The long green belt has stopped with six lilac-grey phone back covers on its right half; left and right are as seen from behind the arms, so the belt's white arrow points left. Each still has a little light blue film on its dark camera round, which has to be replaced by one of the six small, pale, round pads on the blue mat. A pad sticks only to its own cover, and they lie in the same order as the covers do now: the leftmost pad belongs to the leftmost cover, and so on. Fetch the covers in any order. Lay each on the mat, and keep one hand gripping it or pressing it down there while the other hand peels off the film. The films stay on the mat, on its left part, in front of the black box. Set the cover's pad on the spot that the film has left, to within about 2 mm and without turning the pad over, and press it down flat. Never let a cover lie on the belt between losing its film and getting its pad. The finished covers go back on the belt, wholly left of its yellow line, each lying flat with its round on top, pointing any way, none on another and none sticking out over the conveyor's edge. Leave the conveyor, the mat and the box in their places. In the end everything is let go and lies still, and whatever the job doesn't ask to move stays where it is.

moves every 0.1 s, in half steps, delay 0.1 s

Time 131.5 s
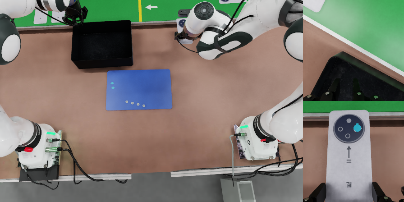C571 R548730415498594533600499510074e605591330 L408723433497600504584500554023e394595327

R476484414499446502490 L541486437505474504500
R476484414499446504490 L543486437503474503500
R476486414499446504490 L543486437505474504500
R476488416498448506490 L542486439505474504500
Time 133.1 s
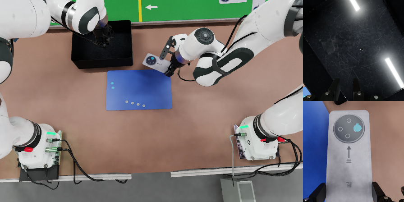C571 R524736374472595513540499592074e608590330 L444724401497600499547502588023e398590314

R468534435499452504490 L545486438504474499500
R466532436499452504490 L547486438504474499500
R465536440498452506490 L547486438504474499500
R467542441498454506490 L547488438504474499500
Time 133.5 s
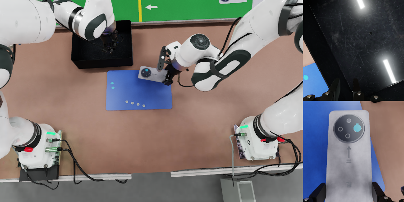C571 R518740363469595505514500599074e606594335 L454724392497600498534502594023e399590311

R476552454499464504490 L548488439504474499500
R483558464499472504490 L548488439504474499500
R490556476499482504490 L548488441504474499500
R494550486501490504490 L550488441505472497500
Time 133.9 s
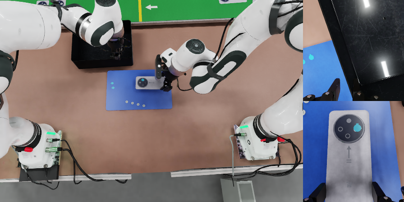C571 R515747358469595499499501600074e603598340 L463724384497600498522502597023e401590309

R498536491501494504490 L551490444505472497500
R500526494 L553490444505472497500
R499516496 L554494447505474497500
R501510498 L558500450505474495500
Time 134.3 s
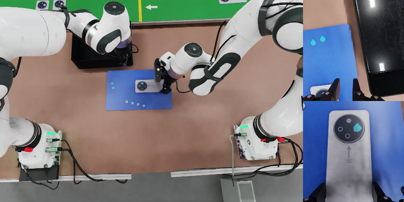C571 R515751357469595498497501600074e600601342 L470724376498600498512502599023e402590306

R500508500 L559510454505478495500
R501508498 L558522456505478495500
R501508496 L554540463505482497500
R502508494 L550554469505484497500
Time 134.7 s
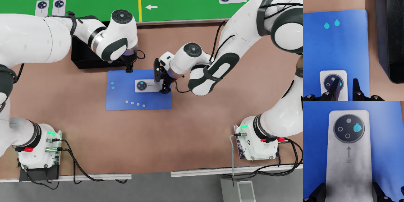C571 R514752358468595498497501600074e599601343 L478725368499600498503502600023e404591304

R502508494 L548566476504488499500
R504506495 L545570481506492500500
R504506495 L534554491506494500500
R504506495 L531548494506494500500
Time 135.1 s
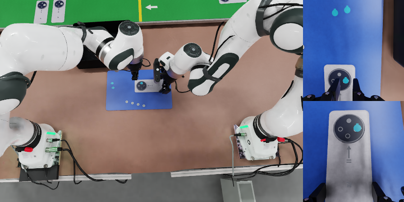C571 R514752358468595499497500600074e599602343 L483735362499600497499503600023e411595304

R506504493 L528538496505494497500
R506502493 L528532496505494497500
R508502494 L523526498505494497500
R506500493 L521524498505494497500
